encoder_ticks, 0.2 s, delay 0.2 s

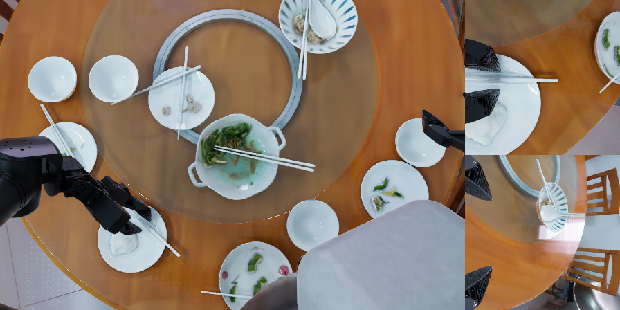R joints 18 -7 -29 -152 18 70 61, 377 -343 215, 79 21 -58, 26 -97 0, 92. L joints 78 116 27 -86 4 -44 -42, 224 332 33, -40 -34 -85, -65 76 0, 24. Camera 169 123 1002, 19 -3 -98, -14 -99 0
2257,1974,1723,315,2254,2839,2737,92,2934,3373,2354,1071,2097,1551,1574,24

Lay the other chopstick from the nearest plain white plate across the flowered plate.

2257,1974,1723,315,2254,2839,2737,92,2951,3384,2359,1082,2094,1551,1587,0
